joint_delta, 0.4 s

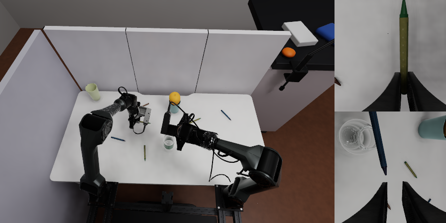R joints 59 88 -66 -30 59 -10, 251 -61 223, 45 4 -89, 88 -17 44, 15. L joints -16 118 -80 -2 53 83, 382 179 67, 2 -6 -100, -99 14 -3, 7. Camera -115 -3 1005, 52 1 -86, 3 -100 1

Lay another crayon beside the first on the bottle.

R440480510526509576499 L444424506539543424493
